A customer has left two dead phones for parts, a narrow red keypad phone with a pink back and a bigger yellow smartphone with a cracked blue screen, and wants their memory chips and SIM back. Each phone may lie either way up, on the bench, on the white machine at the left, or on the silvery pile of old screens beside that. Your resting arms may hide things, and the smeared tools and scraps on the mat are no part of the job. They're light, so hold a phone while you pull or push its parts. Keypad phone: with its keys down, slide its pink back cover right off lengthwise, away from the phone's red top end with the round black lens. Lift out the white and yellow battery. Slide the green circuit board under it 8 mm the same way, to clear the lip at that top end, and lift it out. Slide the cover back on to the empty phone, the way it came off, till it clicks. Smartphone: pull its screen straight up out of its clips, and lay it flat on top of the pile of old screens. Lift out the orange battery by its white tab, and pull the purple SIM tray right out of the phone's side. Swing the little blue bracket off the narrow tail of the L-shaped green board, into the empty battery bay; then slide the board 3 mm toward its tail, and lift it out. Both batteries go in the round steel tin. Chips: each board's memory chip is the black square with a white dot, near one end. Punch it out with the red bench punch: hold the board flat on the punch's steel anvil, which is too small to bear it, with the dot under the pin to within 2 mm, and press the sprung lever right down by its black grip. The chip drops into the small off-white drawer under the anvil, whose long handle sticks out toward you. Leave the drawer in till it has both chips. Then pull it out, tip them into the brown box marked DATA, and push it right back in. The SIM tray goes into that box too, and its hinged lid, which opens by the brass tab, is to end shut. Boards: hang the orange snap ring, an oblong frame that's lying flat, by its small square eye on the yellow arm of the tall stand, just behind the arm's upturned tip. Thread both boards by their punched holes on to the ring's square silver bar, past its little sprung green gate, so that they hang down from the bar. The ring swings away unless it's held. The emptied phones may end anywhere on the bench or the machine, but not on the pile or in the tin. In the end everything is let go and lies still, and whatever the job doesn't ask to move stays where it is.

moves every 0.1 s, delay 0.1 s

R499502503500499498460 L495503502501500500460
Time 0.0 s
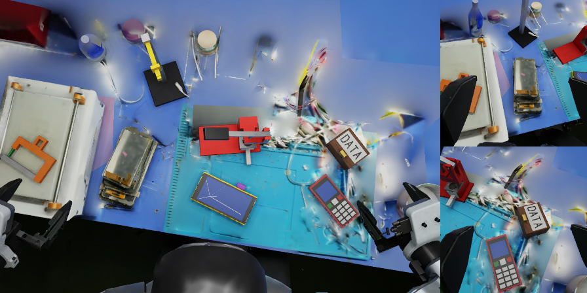C583 R568666251472558576594500534082e566662187 L430649252534557575592497460082e425635178

R498504505499498496460 L491507504501500499460
R498505507499496495467 L487509505501499499461
R499505508499496494486 L486510505501500499480
R499505508499496494495e506490497 L486510505501500499492
R500506508499497493500e507489497 L486510506
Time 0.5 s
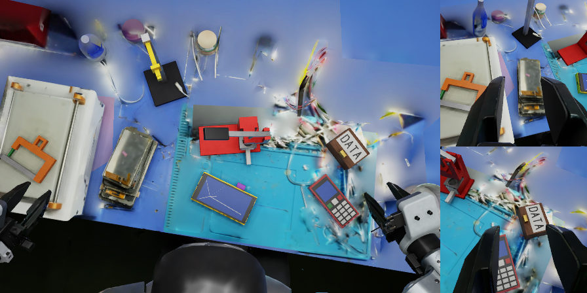C583 R568668254473561574592495538037e567662188 L425652254535555576592496461031e424637179

R496505508499495495500 L487510506501500500500
R497503507500497496500 L491507504
R498503506499497496500 L492507504502501500500
R499503505499497495500 L492508506
R498504506499496494500 L489510507
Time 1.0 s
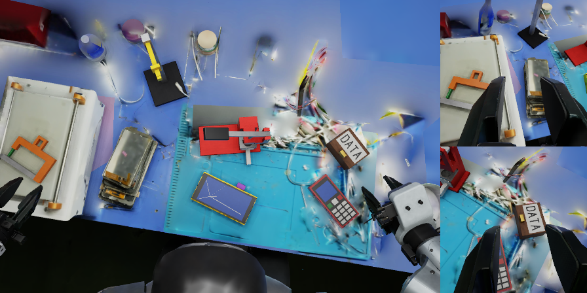C583 R566670256472564571590492543037e569659188 L421656256535553577592495462031e423639181

R500505507499497494500 L489510507501501501500
R500504507499497494500 L489510507
R500504507499497493500 L489510508502502501500
R500504507499497493500 L489510508
R501503506500498495500e505493501 L493507506
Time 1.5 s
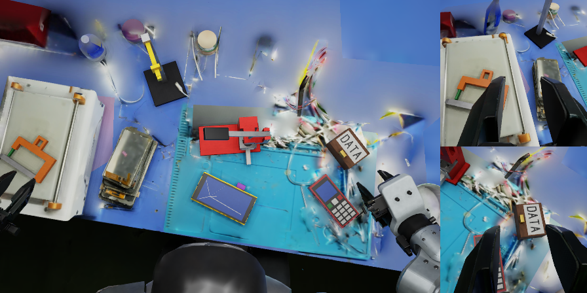C583 R565672259473568568587486548037e570657190 L415660259535551578592495462031e422641183

R501502505500497495500e505492500 L493507506
R500503505500496495500 L493507507501502501500
R499503506500496495500 L491508509502503502500
R499504506499497494500 L491509509502503502500
R500503506499497494500 L491510509501503502500
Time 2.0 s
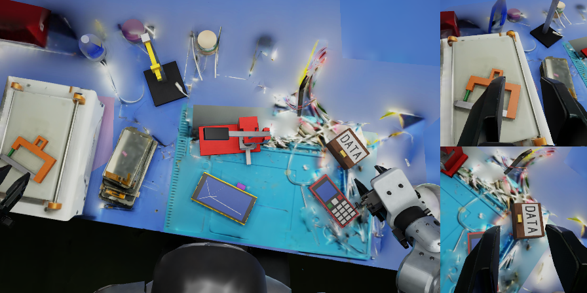C583 R564674260474571565583482553037e572655191 L411664262536550579592496460031e420643186

R501503506499497493500 L491510509501502502500
R501504506499497494500 L491509509501502502500
R502502505500498495500 L495506506501502502500
R502501505500498495500 L495506507500503503500
R502501505500497494500 L495507509500503503500
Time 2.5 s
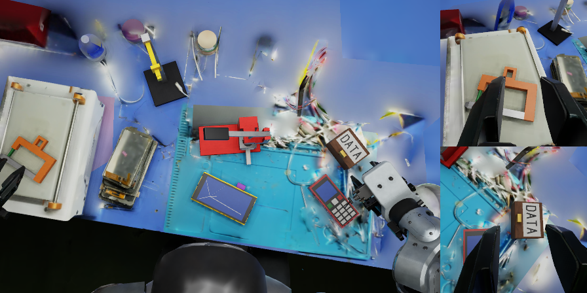C583 R564677262476575562580479557037e574653193 L407669264536550579592498460031e419644191

R501502506500496493500 L493508511500504504500
R501502506500496493500 L492509510499503504500
R501502506500497493500 L492509510499503504500
R502502506500497493500 L492509510499503504500
R502502505500497494500 L492509510499504504500
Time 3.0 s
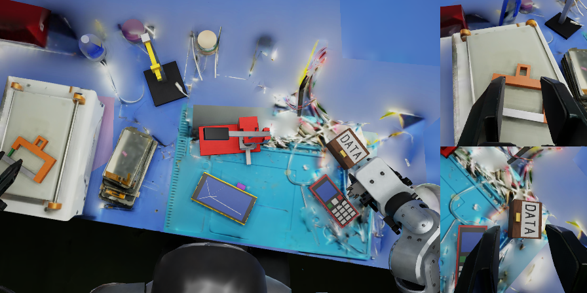C583 R563679264478578559574474562037e575652195 L403673269535553577591501458031e417645196

R502501505501498495500 L495506507499503503500
R502501505501497494500 L495506507498503504500
R502502506500496493500e505489506 L495507509496504505500
R502502507499495491500e506487508 L493507512495505506500
R500503506499495492500 L492510511493504506500
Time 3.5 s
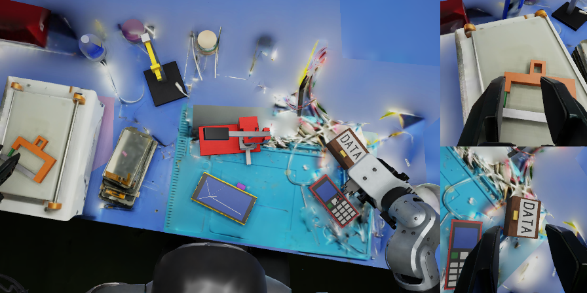C583 R564680265482581556568469566037e576649197 L400677272536558574589504454031e416644203

R499504505499495493500 L492511509493504506500
R500507506498492489500 L492510507488504508500
R501509509497489485500 L491509505484505510500
R501511509496487482500 L491507500479504511500
R501513507495487482500 L492506495477503510500
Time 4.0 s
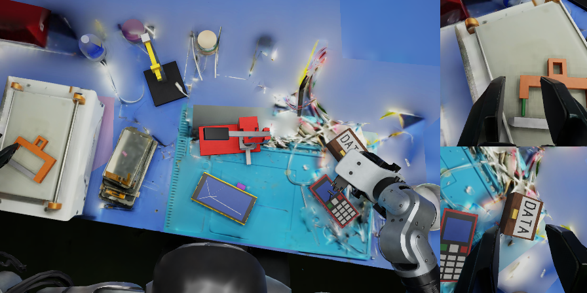C583 R563684267488587548553464577037e578644203 L397680277533571562585506448031e416642214

R501513505495487482500 L493504489475501509500
R502513504495487482500 L493501487475501509500
R503513503495487481500 L494501488482500507500
R503513502494487481500 L494501490489499504500
R504512501494487481500 L496501493495499502500
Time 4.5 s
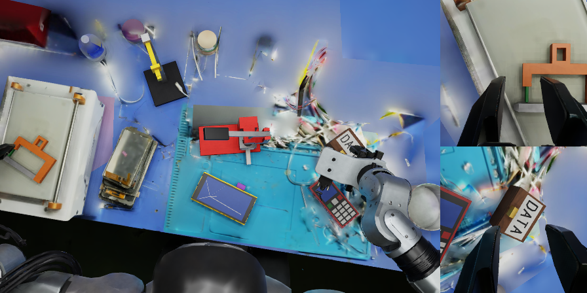C583 R561689269500591541529461587037e579639211 L396681275526587541584500445031e417639222

R505512499494488481500 L498496499
R507508499496492486500 L499496501
R506506500497492487500 L499494502
R504505501497490487500 L499493503
R502502504499491488500 L500495502
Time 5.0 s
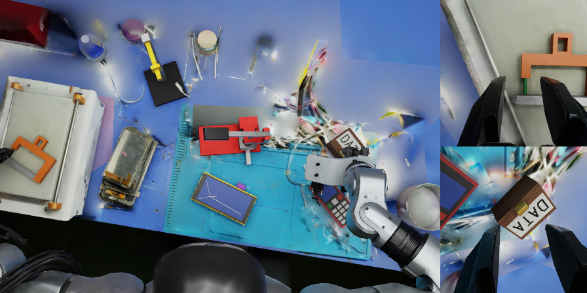C583 R562694269515593533504466594037e578639219 L395682273525589538584499446031e417639222

R503503503499491488500 L500495502
R503503503499491487500 L500494502e500492499
R503501504499491488500 L499494503e500491499
R502501504499491488500 L500494503
R502500505499490487500 L500496501
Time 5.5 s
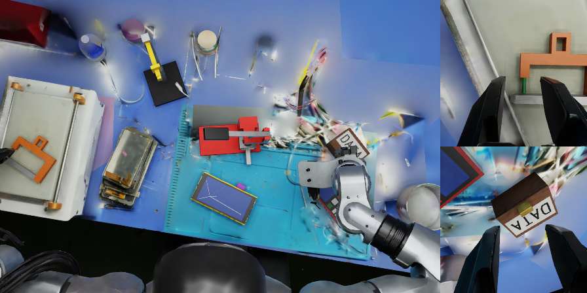C583 R562697268526592530486473595037e576640223 L396682274526589537584498446031e417638222

R501500506500490488500 L498494501
R502500505500490487500 L499493502
R502500505500489486500 L499493503
R501499506500490488500 L499494502
R501499506500489486500 L499494502
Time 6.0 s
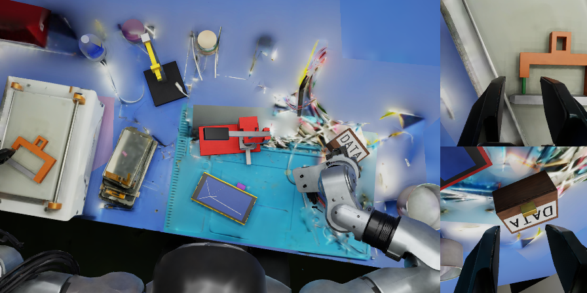C583 R563698268536588531470480593037e575642226 L395682273526589537584498446031e418637222

R501499507500487485500 L499494502
R500497507501490488500 L499494502
R501497507501490487500e494497512 L499494502
R500497508501489486500e492498515 L499494502
R500498508500487483500 L499494502
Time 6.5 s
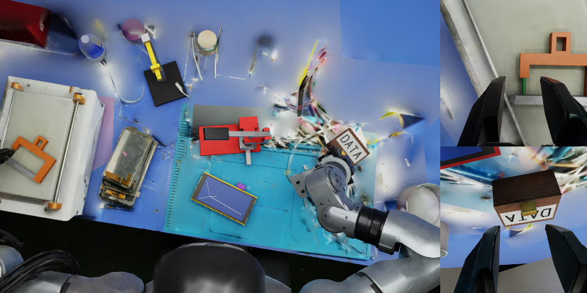C583 R562699270548580536451490587037e573644230 L395682273526589537584498446031e418637222

R502500505499487482500 L499494502
R500497507501490487500 L499494502
R501496506502494493500 L499494502
R500495506502498498500 L499494502
R498495505 L499494502
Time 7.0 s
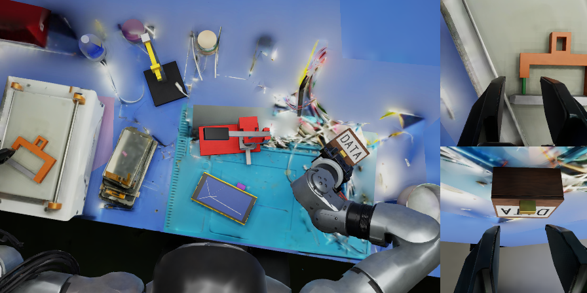C583 R563700270556573539441502581037e570644233 L395682273526589537584498446031e418637222

R499495505 L499494502
R499495505 L499494502
R498496505 L499494502
R499496505 L499494502
R499495505 L500495502
R498495505 L500496501
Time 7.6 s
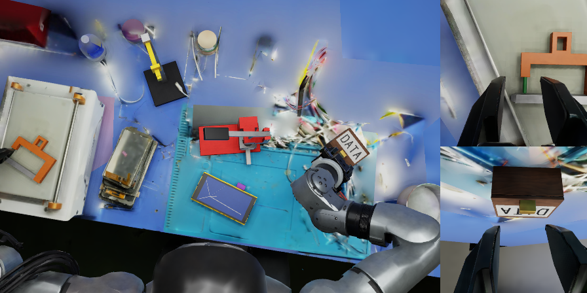C583 R563700270556573539441502581037e570644233 L395681273525589538584499446031e417637222

R499495505 L500497501
R499496505 L500498501
R498496505
R498496505
R498496505
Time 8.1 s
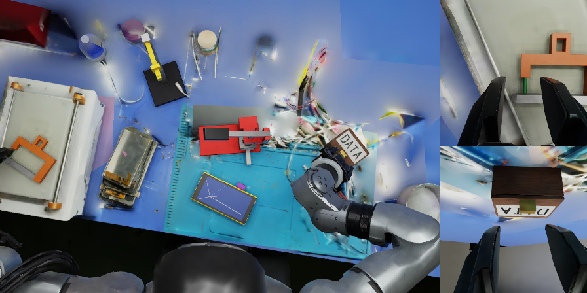C583 R563699271556573540441502581037e570644233 L395681274525589538584500446031e417637222

R498496505
R498496505
R499496504
R499497503
R499498502
R499498502
R499498502
R499498502
R499498502
R499499502
R500499502
R501501503501499500493 L501503500500500500494
R502504504502500500493 L502505501500499499494
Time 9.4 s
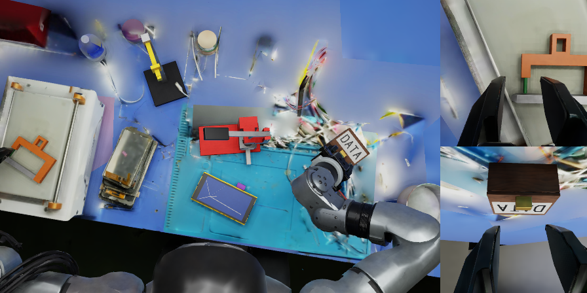C583 R563699272556572541440501580035e570644234 L395681274525589538584500446028e417637222

R504506504 L503507501
R504507503 L504507502
R504506503 L505508501
R503506502 L505507502500499498500
R503506501e497498505 L505507502
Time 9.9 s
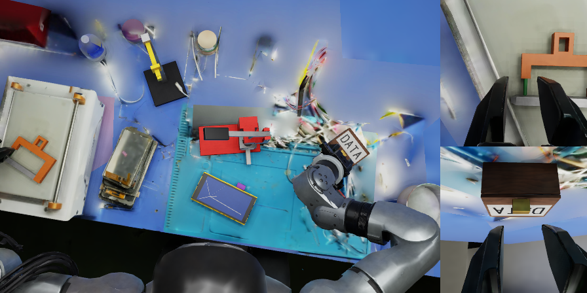C583 R564701273556571542440499580031e570645234 L396683274525589538585500447025e417637222

R503506501e497497505 L504507501
R504506499500500500500 L504507501
R504506498 L504505501499500498500
R502505499 L503505501
R502506499 L502507499
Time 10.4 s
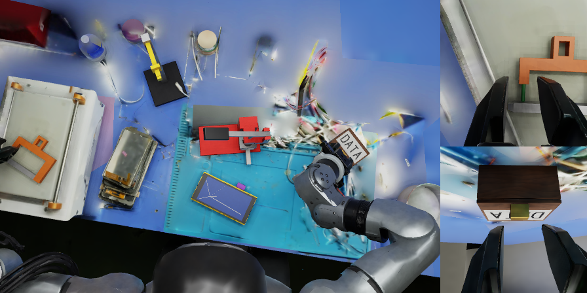C583 R565702274555571543440498580031e569645235 L397684275526588540585499447025e417638222

R502506498 L500509497
R502506498 L501508498
R502506498e496499505 L502508499
R501506499e495499506 L501508499
R503507497 L502508500
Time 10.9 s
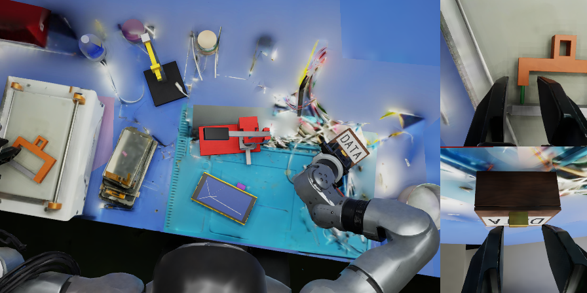C583 R565704275555571544439498579031e568646236 L397686274526589538585498447025e417639222

R503507497 L502507500
R502504498 L500505499
R502503498 L501505499
R502502498 L501505499
R502502498 L501504499
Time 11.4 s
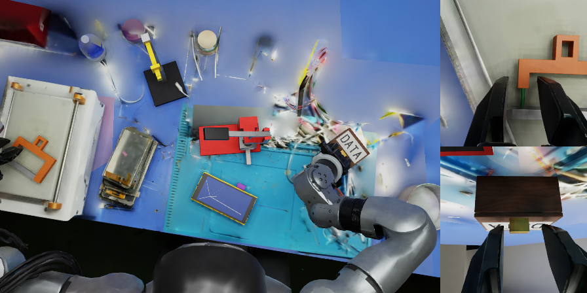C583 R565705275555571543440498580031e568646237 L397687274526589539585498447025e417640222

R502502497 L501504499
R502502498 L501503499
R502502498 L501503499
R502502498 L501503499
R502502498 L501503499
R502502497 L501503499
R501501498 L501503499
L501503499
L501503499
L501502499
L501502499
L501502499
L500502499
L500502499
L500502499
L501502500
L501502500
L501502500
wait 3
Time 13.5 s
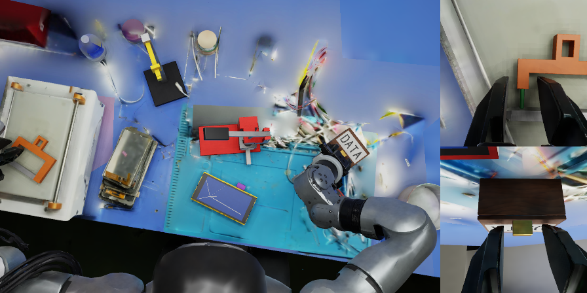C583 R565706274555571543440499580031e568646236 L397688274526589538585497447025e417640222

hold
R500500500500501500469 L500500500500500500475
R500500500500501500469 L500500500500500500475
R500500500500500500482 L500500500500500500488
R500500501500500500485 L500500500500500500491
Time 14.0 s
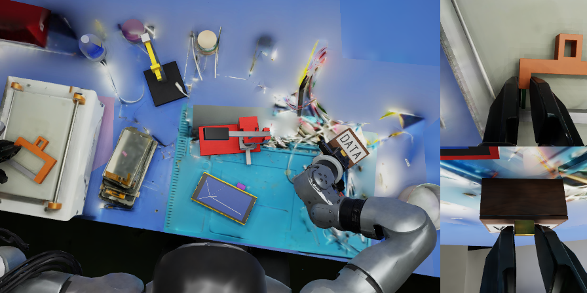C583 R565706274556571542440499580016e568646236 L397688274526589538585498447010e417640222

R500500501500500500485 L500500500500500500491
R500500500500500500485 L500500500500500500491
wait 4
R500499501498500503490 L501494502501500500491
R501497501496500506490 L502489504502499500491
R500496501494500508490 L503483506503499500491
R499496501494500509490 L504481507504500499491
R498497501496499507490 L503485506503500499491
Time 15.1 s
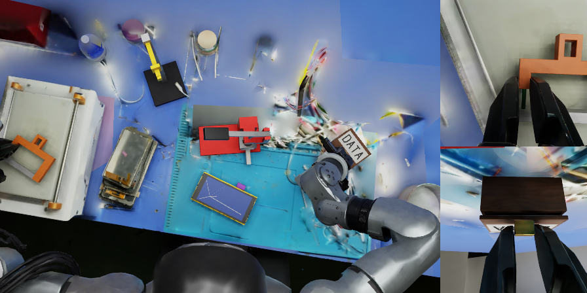C583 R566705274552577539441499581016e570643235 L397685275526588539585499448010e417639222

R498497501496499506490 L505488509504500499491
R498497502496499505490 L507491512506500499491
R498497502496500506490 L508491514507500499491
R499497502496500506490 L509490516508499499491
R499497502497500506490 L509489516508499499491
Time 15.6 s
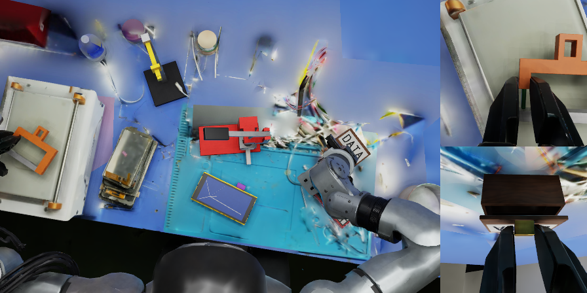C583 R566704274544583534440499580016e572638233 L400681280527585546585501448010e417638222

R499497502497500505490 L510490516508500499491
R499497502497500505490 L509490516508500499491
R500497502496500506490 L509491516508500499491
R501497502496500506490 L511492516508500498491
R500497502496500506490 L512492516509500498491
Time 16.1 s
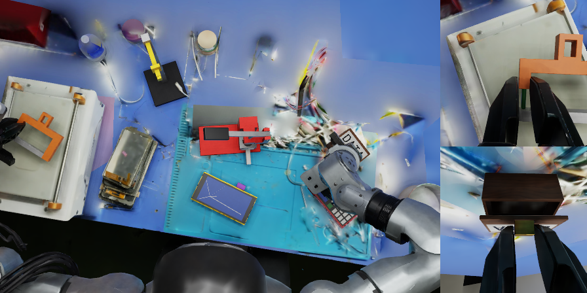C583 R566703274537588529440499580016e573635232 L404679286527579554586506449010e417638221

R500497502496500506490 L512492516509500498491
R500497502496500507490 L512491516509501498491
R500496502496500507490 L512490517510501498491
R500497502497500505490 L509492512507501499491
R500497502496500505490 L510492512508501499491
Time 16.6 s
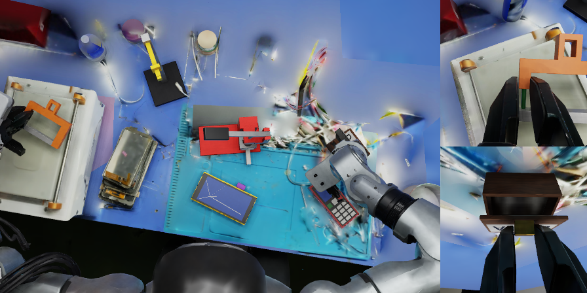C583 R567702274530592524440499580016e573632231 L408677291529573562586509450010e417639221

R501497503496501506490 L511492513509501498491
R501496503495501507490 L514492515511501498491
R501496503495501508490 L515490517511501498491
R501496502495500508490 L515490516511501498491
R501497502497501506490 L511490513509501499491
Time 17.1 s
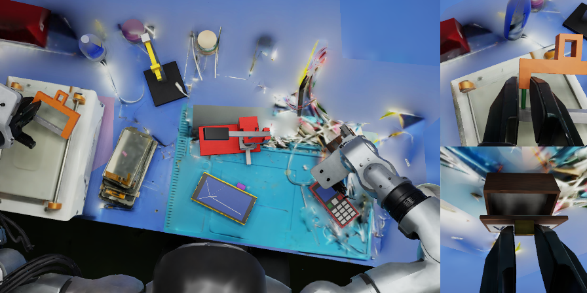C583 R567700275522596517440499580016e573631230 L412676296530565570586513451010e417641220

R501497502497501506490 L512491511510501499491
R502496503496501507490 L514492511511501498491
R502496503494501509490 L518493512513502498491
R502495503494501510490 L518490514514502498491
R501496503496501507490 L514490511511502499491
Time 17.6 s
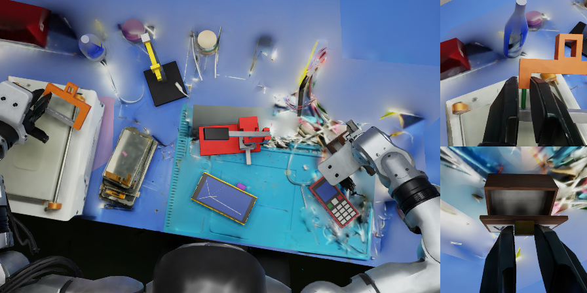C583 R568699275512599511440499580016e573630231 L417676300531555577586518452010e417645219

R501496503496501507490 L514491508511501498491
R502496504495501508490 L515494505512501498491
R503495504494501510490 L519495505515501497491
R503495504494501510490 L519491507516501498491
R502495503494501510490 L519491505515501498491
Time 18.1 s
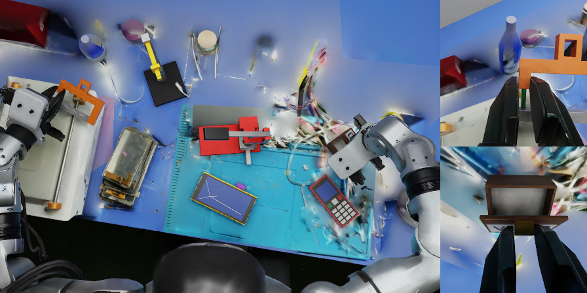C583 R569698276501600503440499580016e571632235 L423677301534542584587522455010e418650216

R503495503494501509490 L518493502514500498491
R502495503494501510490 L518495499513500498491
R503495503494501509490 L518494499514499498491
R503496503497501507490 L514492500511500499491
R503497502500502505490 L513493499511499498491
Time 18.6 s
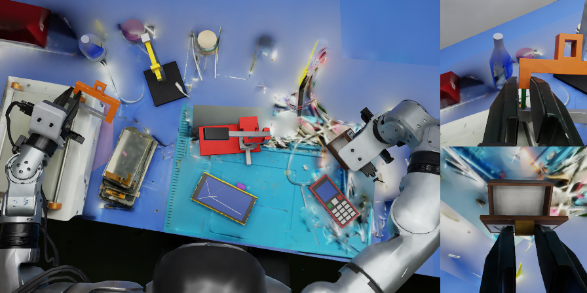C583 R570697277490599492440500580016e565637241 L430678301534527590588525460010e419656212

R502497501501502503490 L514494497511498498491
R501497501 L517497495512497497491
R501498502 L518496495512498497491
R501498502 L515497496509499498491
R501498502501501501514 L515496495509498498491
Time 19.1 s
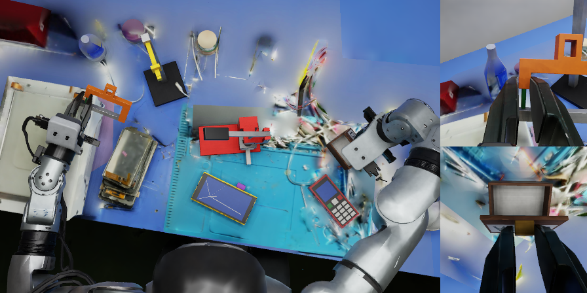C583 R570697277488599492441499580016e562640244 L435678299530513594591526467010e422662208

R501498502501501501513 L517497494510496497491
R500498501501501501511 L519497493511496496491
R500498501 L519496494511496496491
R500499502 L514496496508498498491
L515496495508497497491e513514494
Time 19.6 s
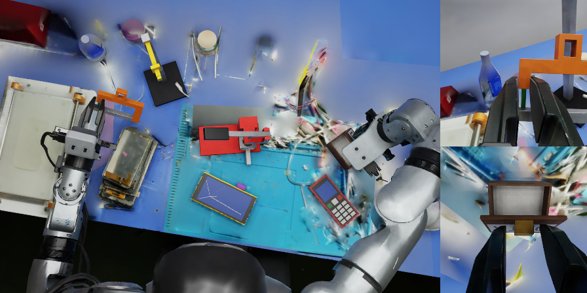C583 R570697277488599493441499580027e562640244 L441678297524500597594525477010e427669205

L516495495509495497491
L519495494510494496491
L518494494510495497491
R499495500503500497500 L519494495510495496491
R497491499506500493500 L519493495511494496491
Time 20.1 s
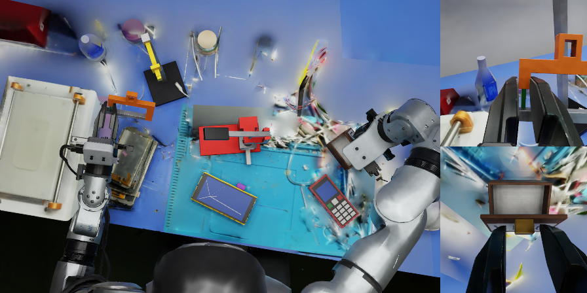C583 R571696277487599495442496581027e564638242 L446678295514488598597522489010e433675204

R495489495507499489500 L520494495511493496491
R486496498505497492500 L517495495509494497491
R492498499507499491500 L517494496509494497491
R493501500508500490500 L518493497509493496491
R495501499509500488500 L520493497510492495491
